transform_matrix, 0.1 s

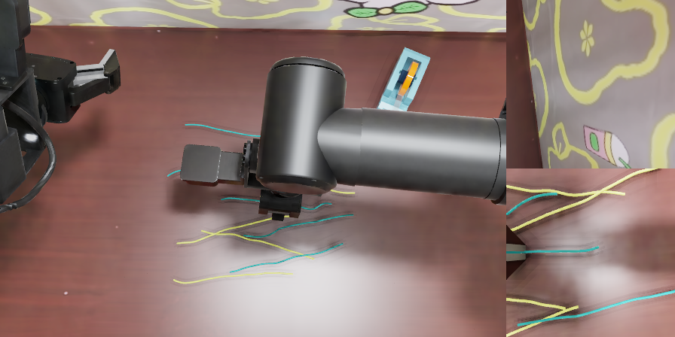R 321 -37 17, 0 0 -100, 100 -10 0, 2. L 462 223 218, 81 -12 -58, -15 -99 0, 107. Camera 135 3 842, 27 0 -96, 2 -100 1
right matrix: 0.099 0.995 -0.001 0.321 0.995 -0.099 0.001 -0.037 0.001 -0.001 -1.000 0.017; gripper: 0.002
left matrix: 0.572 -0.148 0.807 0.462 -0.086 -0.989 -0.120 0.223 0.816 -0.001 -0.579 0.218; gripper: 0.107

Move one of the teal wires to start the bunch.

right matrix: 0.098 0.995 -0.003 0.320 0.995 -0.098 0.004 -0.037 0.003 -0.003 -1.000 0.017; gripper: 0.000
